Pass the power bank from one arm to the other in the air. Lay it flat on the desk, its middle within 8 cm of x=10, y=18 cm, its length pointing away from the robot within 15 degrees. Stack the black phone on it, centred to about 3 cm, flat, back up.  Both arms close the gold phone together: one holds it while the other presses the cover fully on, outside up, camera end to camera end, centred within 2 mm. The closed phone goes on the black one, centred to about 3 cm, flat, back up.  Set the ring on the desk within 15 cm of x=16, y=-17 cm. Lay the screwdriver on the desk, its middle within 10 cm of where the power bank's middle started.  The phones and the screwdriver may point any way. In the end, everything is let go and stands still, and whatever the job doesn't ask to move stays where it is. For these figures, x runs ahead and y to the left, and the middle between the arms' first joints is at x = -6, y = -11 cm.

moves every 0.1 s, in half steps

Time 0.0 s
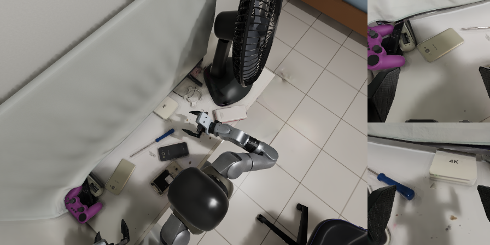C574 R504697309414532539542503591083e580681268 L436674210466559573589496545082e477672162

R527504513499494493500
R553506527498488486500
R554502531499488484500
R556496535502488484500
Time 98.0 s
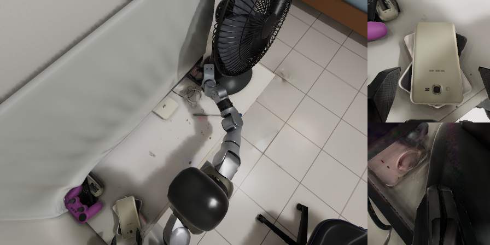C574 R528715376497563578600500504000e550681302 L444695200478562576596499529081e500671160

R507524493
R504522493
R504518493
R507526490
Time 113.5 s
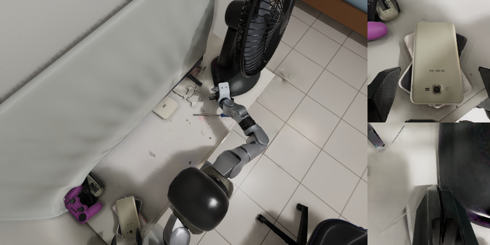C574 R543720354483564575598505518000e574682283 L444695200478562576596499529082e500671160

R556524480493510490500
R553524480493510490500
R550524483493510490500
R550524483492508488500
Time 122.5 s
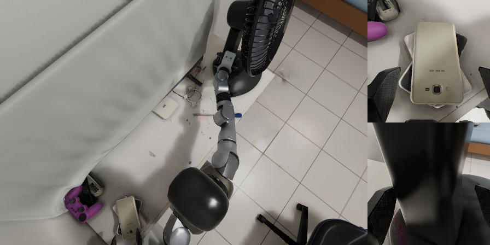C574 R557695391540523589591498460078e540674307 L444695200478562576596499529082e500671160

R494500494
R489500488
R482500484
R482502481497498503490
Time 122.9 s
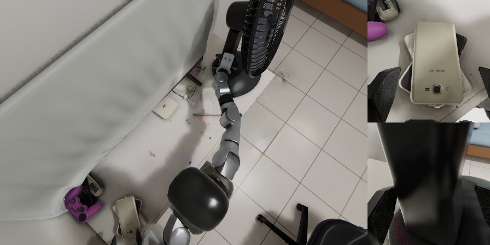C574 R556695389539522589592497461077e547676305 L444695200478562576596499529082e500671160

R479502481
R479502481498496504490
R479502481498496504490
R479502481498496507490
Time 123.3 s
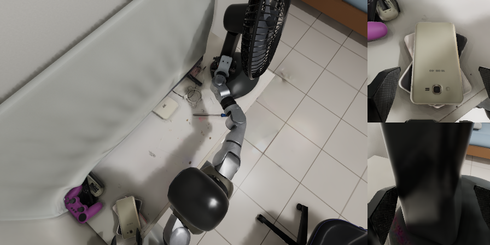C574 R553695386538521590593496462075e552676303 L444695200478562576596499529082e500671160

R478504480498498507490
R479502481498498507490
R479502481498498504490
R481502483498496504490
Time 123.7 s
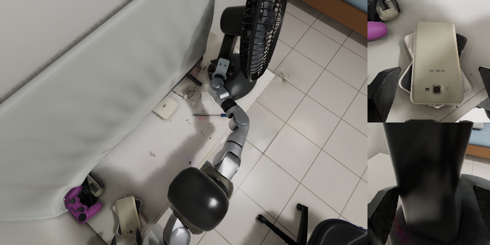C574 R549695383536521591593496464074e555676302 L444695200478562576596499529082e500671160

R481502483498496504490
R485502484497498506490
R488502487497498506490
R489502488
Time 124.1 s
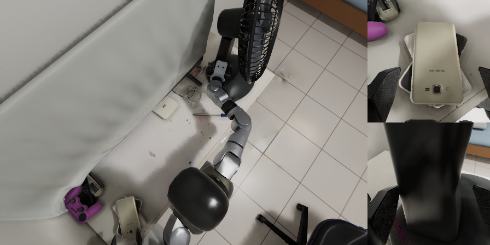C574 R547695380534522591594496466074e557676301 L444695200478562576596499529082e500671160

R489502488
R489502488
R495502491
R497502494
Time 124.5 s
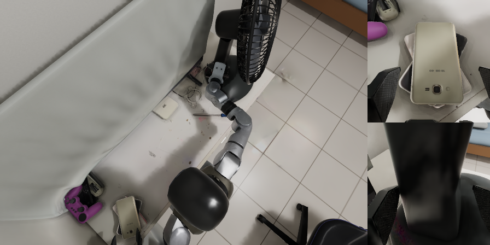C574 R545694379534522592594496466073e557676301 L444695200478562576596499529082e500671160

hold
hold
hold
hold
hold
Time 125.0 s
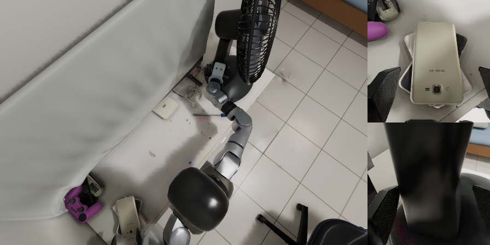C574 R545694378534522592594496466073e557676301 L444695200478562576596499529082e500671160

hold
hold
hold
hold
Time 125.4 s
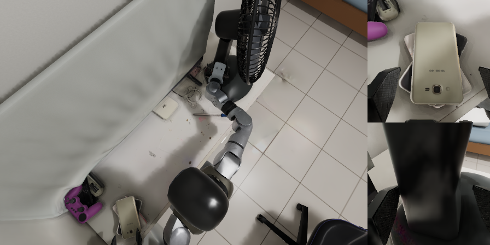C574 R545694378534523591594497466073e557676301 L444695200478562576596499529082e500671160

hold
hold
R497502497
R492502494
R492502494
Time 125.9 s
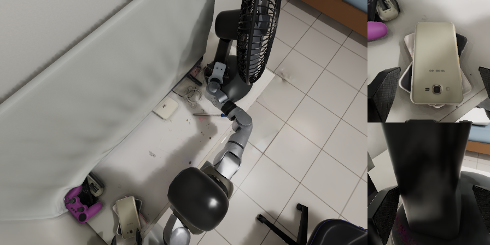C574 R544694378534523591594498466073e557676301 L444695200478562576596499529082e500671160

R489502491501502499490
R485502490500504497490
R486502491
R487502495
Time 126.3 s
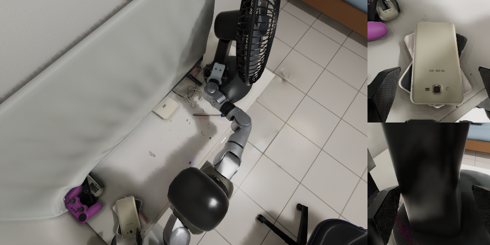C574 R544694377536524590593500463072e557677301 L444695200478562576596499529082e500671160

R489502497
R490502498499496496514
R490502498499496496511
R492502497499496496509
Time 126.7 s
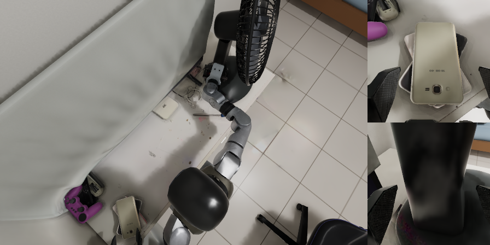C574 R542695377535524591593500464081e556677301 L444695200478562576596499529082e500671160

hold
hold
hold
hold
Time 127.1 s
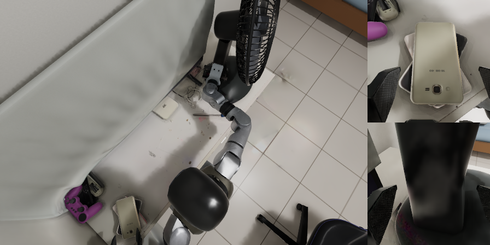C574 R542695376535524591593498465082e557677301 L444695200478562576596499529082e500671160

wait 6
R493498479
R484498454
R475496439
R471492434503500506500
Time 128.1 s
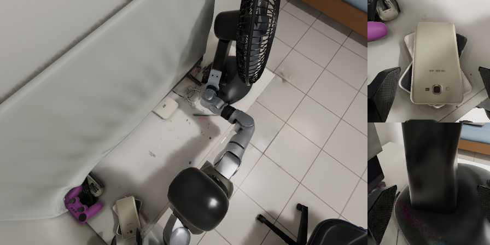C574 R540696368536524590593495464082e560677299 L444695200478562576596499529082e500671160

R469492433503498506500
R468492434503496506500
R464498451497482506460
R463506467493470507460
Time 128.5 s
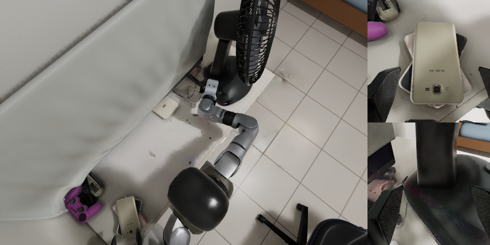C574 R535696358530525592595496471059e563676297 L444695200478562576596499529082e500671160

R464514482487462507464
R462516492486460508483
R463516499486460508494
R465516498486460508500e517486486
